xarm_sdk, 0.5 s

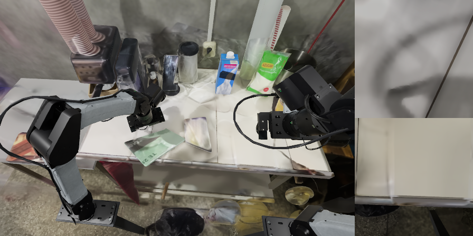R 219 -235 425, 45 2 -89, 5 -100 1, 98. L 361 201 204, 32 14 -94, 43 -90 2, 98. Camera -77 -1 868, 58 9 -81, 9 -99 -4
right.set_servo_cartesian([218.9, -234.6, 425.3, 179.6, -26.6, 3.0])
right.set_gripper_position(850)
left.set_servo_cartesian([360.6, 201.4, 204.0, 178.8, -20.5, 26.1])
left.set_gripper_position(844)

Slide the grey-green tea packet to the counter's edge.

right.set_servo_cartesian([218.8, -234.7, 425.4, 179.6, -26.6, 3.1])
left.set_servo_cartesian([346.7, 210.8, 159.4, 180.8, -17.7, 26.2])
left.set_gripper_position(847)
